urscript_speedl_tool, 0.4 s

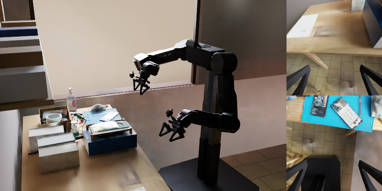R -34 668 1919, -38 91 -18, -44 0 90, 99. L 119 740 1395, -71 51 -48, -46 17 87, 99. Base. Camera 853, 0 34 94, 100 0 0

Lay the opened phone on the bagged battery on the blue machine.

speedl(in_tool([0.000, 0.000, 0.000, 0.00, 0.00, 0.00]), a=5) # right
rq_move(2) # right
speedl(in_tool([0.000, 0.000, 0.000, 0.00, 0.00, 0.00]), a=5) # left
rq_move(3) # left
set_base([0.049, -0.006, 0.026])
